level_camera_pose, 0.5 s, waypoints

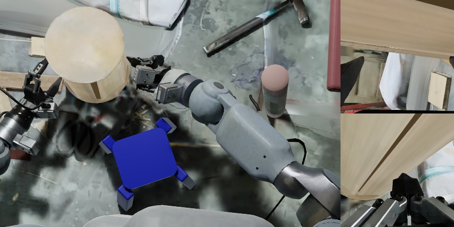R -110 1313 398, -68 51 52, 23 -53 81, 0. L -306 1315 374, 46 23 86, 8 95 -30, 101. Camera 1441, 0 98 19, 100 0 0
R473828350432551552523447581000 L423829344546523586508595470101

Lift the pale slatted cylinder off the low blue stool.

R469829348430549551522447582000 L426831343547522585509595471101
